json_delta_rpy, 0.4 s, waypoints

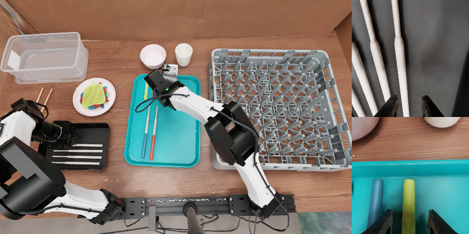R 484 50 39, 64 -8 -76, -11 -99 2, 31. L 246 429 57, 0 -13 -99, 100 -9 1, 23. Camera 70 35 793, 33 0 -94, -2 -100 -1

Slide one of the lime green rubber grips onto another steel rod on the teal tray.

{"right": {"position": {"x": 4.9, "y": 3.4, "z": 1.7}, "rotation": {"roll": 0.3, "pitch": -0.9, "yaw": 0.5}}, "left": {"position": {"x": -7.8, "y": -6.9, "z": -17.8}, "rotation": {"roll": -2.6, "pitch": 1.7, "yaw": 2.4}}}
